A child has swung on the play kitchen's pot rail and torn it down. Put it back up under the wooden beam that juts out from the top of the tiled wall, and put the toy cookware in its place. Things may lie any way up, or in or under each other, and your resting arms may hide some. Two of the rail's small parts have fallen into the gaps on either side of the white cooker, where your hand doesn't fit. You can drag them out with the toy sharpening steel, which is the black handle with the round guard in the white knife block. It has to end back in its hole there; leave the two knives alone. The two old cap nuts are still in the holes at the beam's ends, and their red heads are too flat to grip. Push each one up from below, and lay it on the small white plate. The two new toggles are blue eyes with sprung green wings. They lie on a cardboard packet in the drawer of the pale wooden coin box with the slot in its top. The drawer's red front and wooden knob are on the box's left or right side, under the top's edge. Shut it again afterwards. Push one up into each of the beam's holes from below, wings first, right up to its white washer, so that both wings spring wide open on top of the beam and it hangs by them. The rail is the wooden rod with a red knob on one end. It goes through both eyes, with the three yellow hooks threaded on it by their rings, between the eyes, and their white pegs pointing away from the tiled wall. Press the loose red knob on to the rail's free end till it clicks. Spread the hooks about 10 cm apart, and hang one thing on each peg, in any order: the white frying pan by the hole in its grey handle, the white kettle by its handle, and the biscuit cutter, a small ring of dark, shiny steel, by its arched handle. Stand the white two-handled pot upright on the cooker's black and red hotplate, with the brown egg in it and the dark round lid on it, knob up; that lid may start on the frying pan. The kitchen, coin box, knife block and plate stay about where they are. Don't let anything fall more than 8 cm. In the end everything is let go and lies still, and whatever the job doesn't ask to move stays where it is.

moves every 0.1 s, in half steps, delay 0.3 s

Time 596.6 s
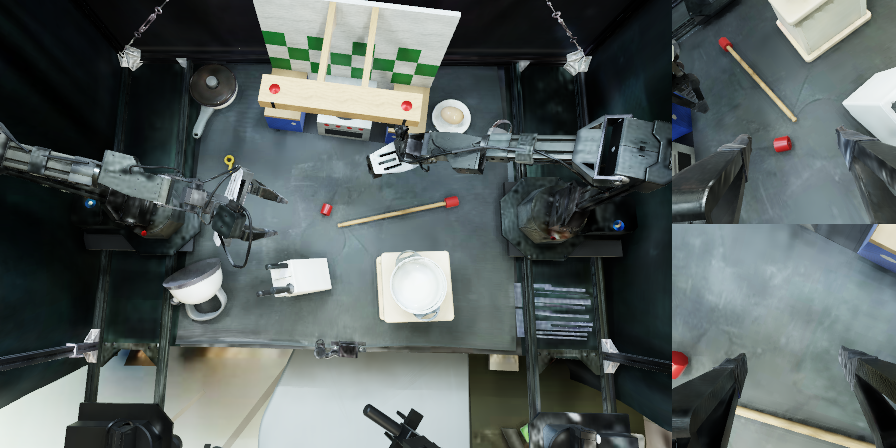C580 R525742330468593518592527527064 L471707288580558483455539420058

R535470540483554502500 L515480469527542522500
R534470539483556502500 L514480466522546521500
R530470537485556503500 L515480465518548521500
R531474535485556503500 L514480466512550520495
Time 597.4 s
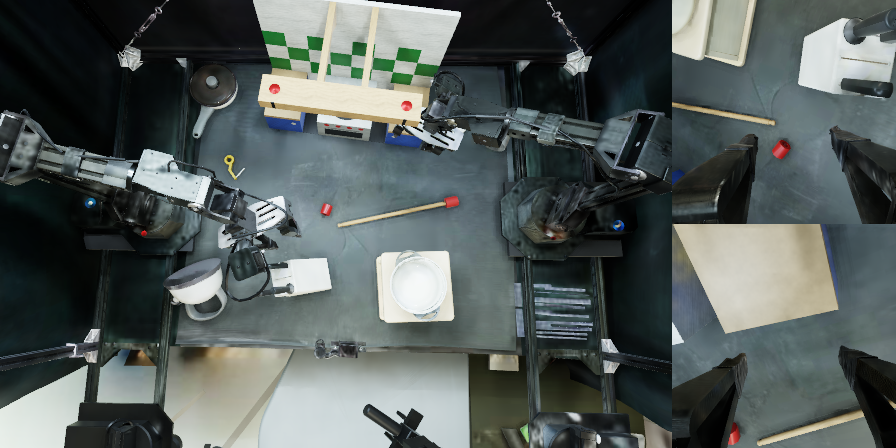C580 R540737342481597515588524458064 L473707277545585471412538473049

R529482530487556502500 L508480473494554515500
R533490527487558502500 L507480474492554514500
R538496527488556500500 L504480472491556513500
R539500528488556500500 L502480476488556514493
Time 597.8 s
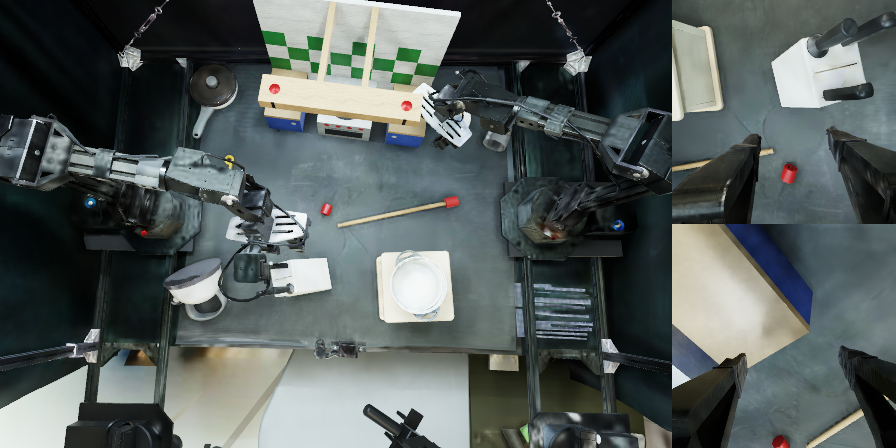C580 R546735346486598511566518427064 L474707271522589461404526507045

R540502527488558500500 L501480478488556514493
R544510528489558499500 L495482477488558514494
R544516528490558497500 L492482473488560514500
R545518531491558495500 L489484474488558514500
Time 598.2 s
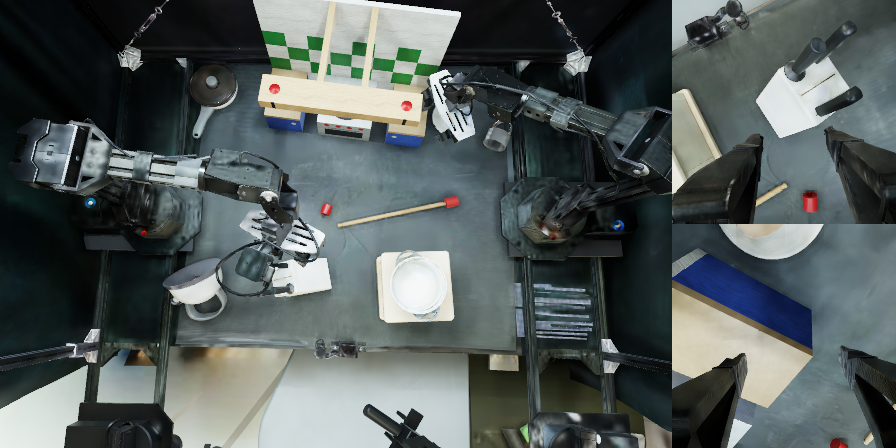C580 R553735351489599509535512407064 L474708267496589454410517540041

R548520533492558493500 L488484473489558512500
R546516537492556493500 L486486472489560512500
R544512540490554492500 L485486473487558511500
R537512536489546494500 L486484479488550509494
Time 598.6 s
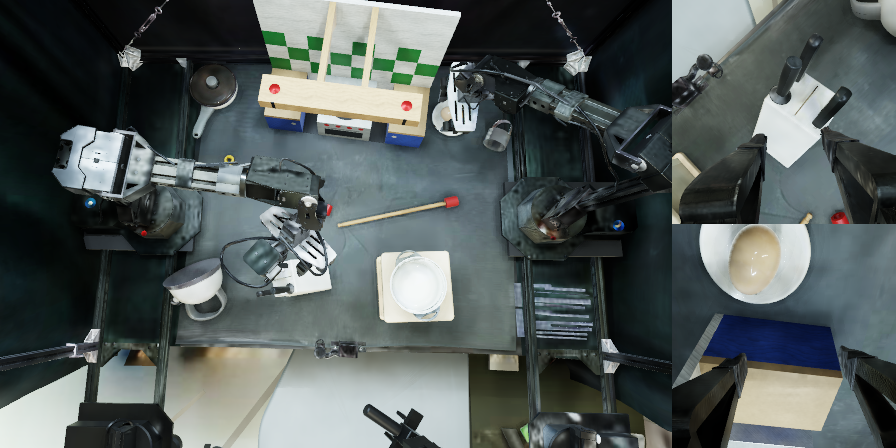C580 R560737357493599507498507400064 L473709264470584455428511568037

R528508531491540495500 L488482480489544508494
R520506522491530495500 L491480484488534505500
R511504517493522496500 L492480486489526503500
R503502511496512500500 L495478493492514498500
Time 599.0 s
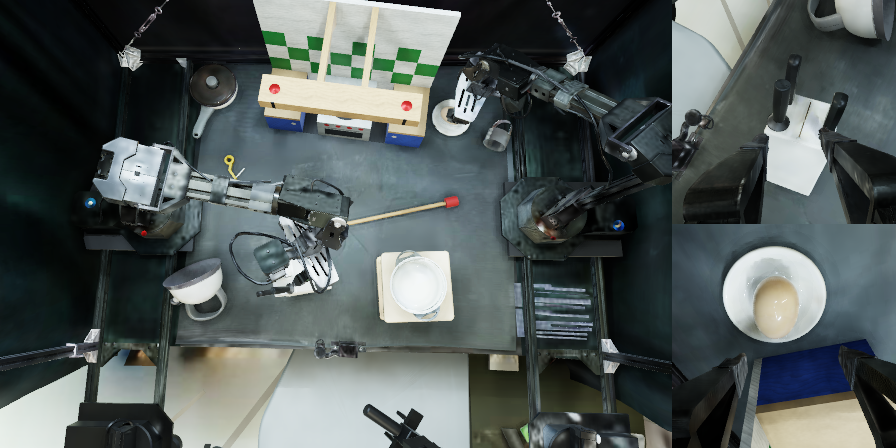C580 R568740363498600503466502406064 L471710261448577463452510587033

R499500506 L496476498496506495500
R497498505 L498476499497502494500
R497496505 L498478499496502495500
R497496505 L498476499496502495500
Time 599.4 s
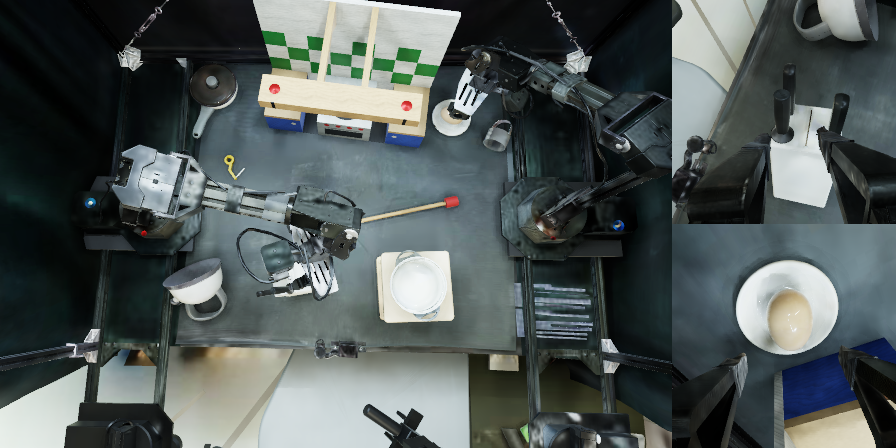C580 R571741365500600499455499411064 L470711259441574467463511592031

R497496505 L497478496496504495500
R495498504 L496476498497504494500
R495498504 L496476498497504494500
R497498505 L496476498496502495500
R495496504 L497476496496502495500
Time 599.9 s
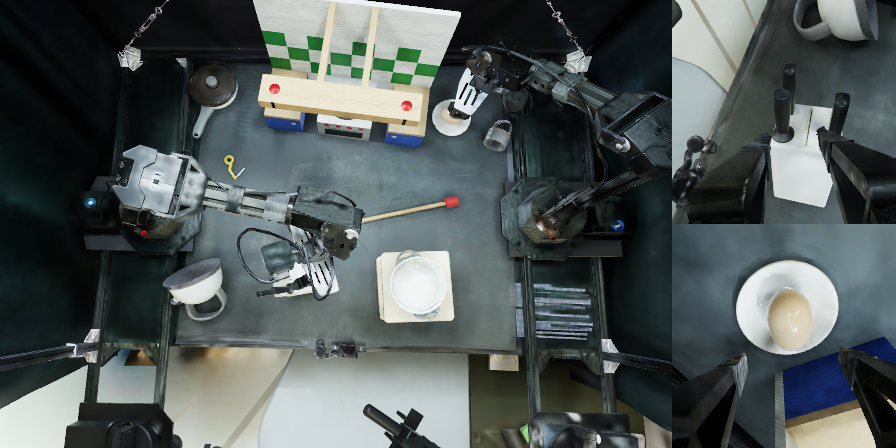C580 R571741365500600499455499411064 L470711259441574467463511592031

R495498504 L496476498496502495500
R495496504 L496476498496502495500
R495496504 L496476498496502495500
R495496504 L497476496497502494500
R495496504 L495476497496502495500
R496528500501486498500 L496476498496502495500
R498558495499472497500 L496476498496502495500
R499572493499474497500 L495476497496502495500
R499568493499484497500 L496476498496502495500
R498554495501492498500 L496476498496502495500
R499542493499494497500 L495476497496502495500
R498526492 L496476498496502495500
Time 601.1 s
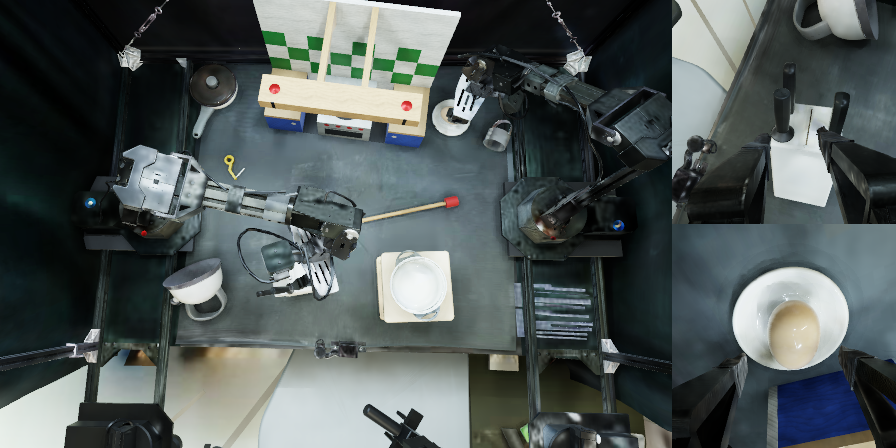C580 R571749365500600499464500407064 L470711259441574467463511592031

R498514492 L496474498496502495500
R497504496500496500460 L495476497496502495500
R498500499500498500460 L495476497496502495500
R498500499500498500460 L496474498496502495500
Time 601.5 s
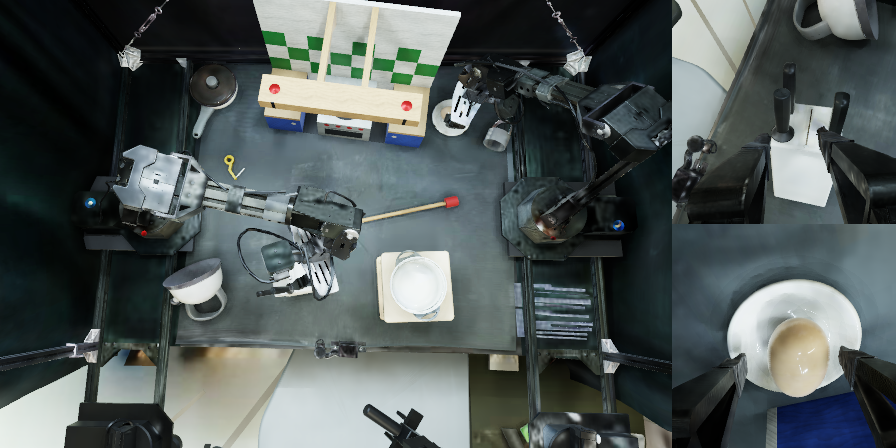C580 R571755365500600500466500406064 L470711259441574467463511592031

R500500500500498500460 L496474498496502495500
R499500497500498500460 L496476498496502495500
R496498498500498500460 L496476498497502494500
L496476498496502495500
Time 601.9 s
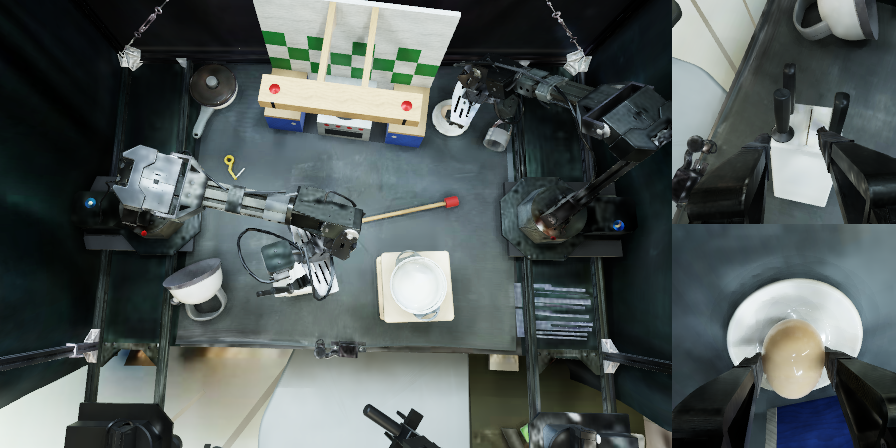C580 R571755366500600500466500406041 L470711259441574467463511592031

L497476496497502494500
L496476498496502495500
L496476498496502495500
L496476498496502495500
L496476498497502494500
L496476498496502495500
L496476500
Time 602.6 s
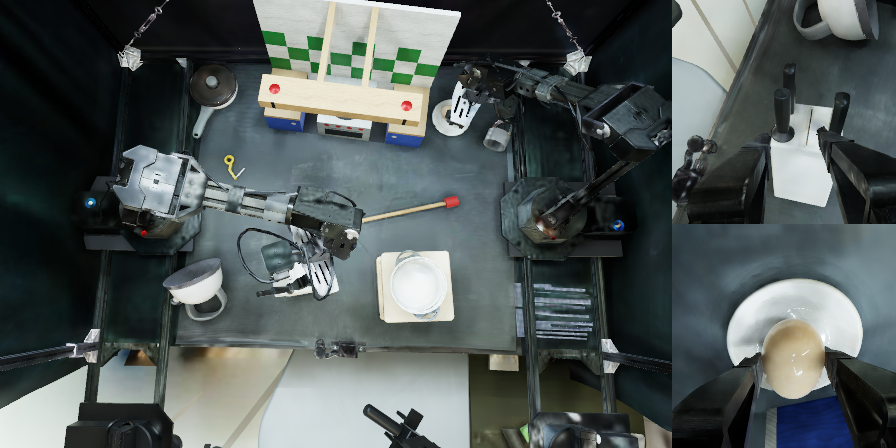C580 R571755365500600500466500406041 L470711259441574467463511592031

L495476497496502495500
R494462499 L495476497496502495500
R490422497502496501490 L495476497496502495500
R476410460501484498490 L496474498496502495500
R467418418497474494490 L496474498496502495500
R451426394495464493490 L496476500497502496500
R446428386496462495490 L496476498496502495500
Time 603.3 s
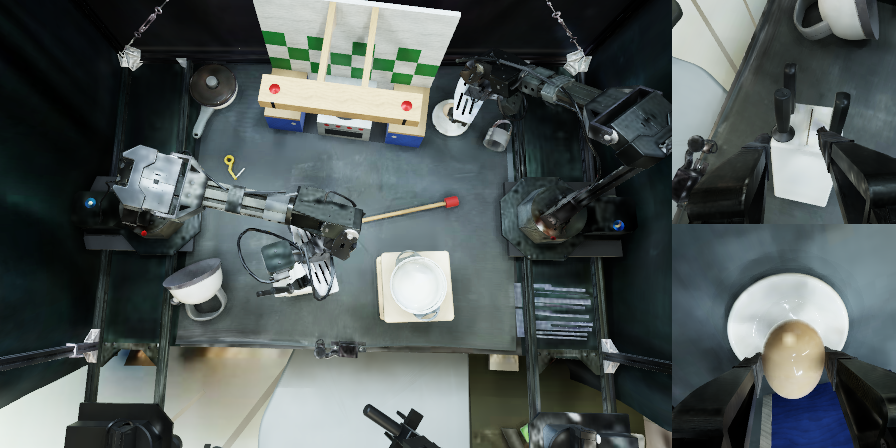C580 R570746363501600499469500405041 L470711259441574467463511592031

R447432384497462496490 L496476498496502495500
R451434382496462495490 L496476498497502494500
R453436377496460498490 L496476498497502494500
R454436375496460500490 L496476498497502494500
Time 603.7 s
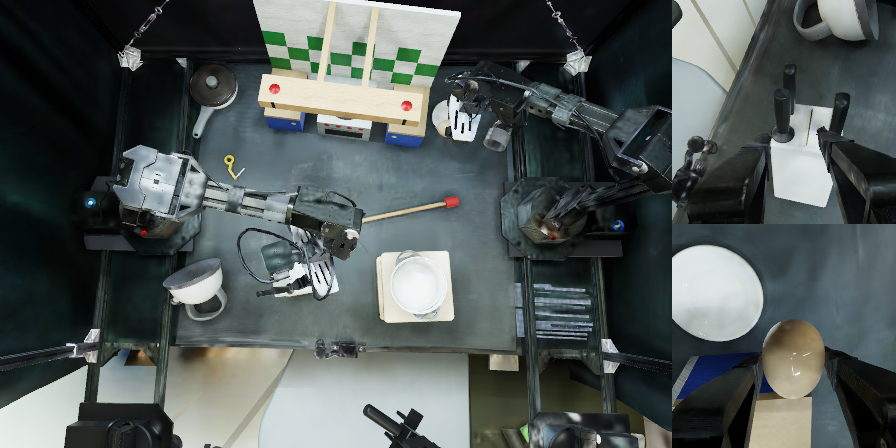C580 R563735345505600497490497401041 L470711259441574467463511592031

R456434376496462503490 L496476500496502495500
R458434377498462504490 L496476500496502495500
R459434375499462506490 L496478498
R460434373498462508490 L495478497497502496500
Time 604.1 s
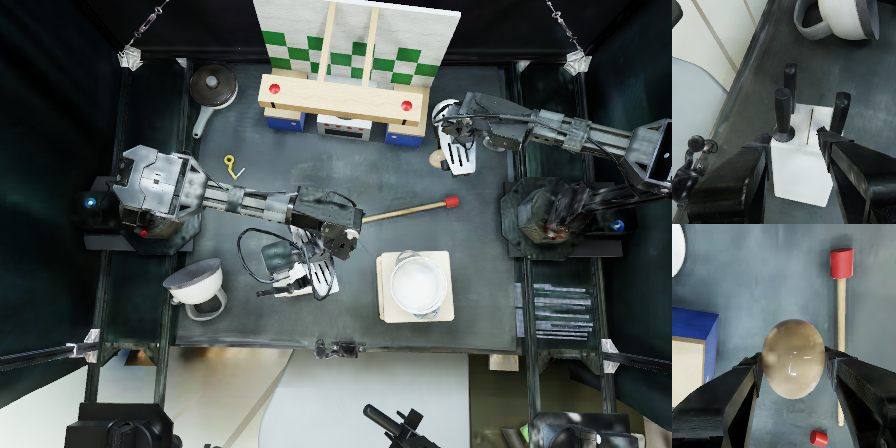C580 R555724323508600496516494401041 L470711259441574467463512592031

R462440370498460508490 L496476498498502495500
R462446370498460508490 L496476498497502494500
R464460366500460509490 L496478498497502496500
R463470364501460507490 L496478498
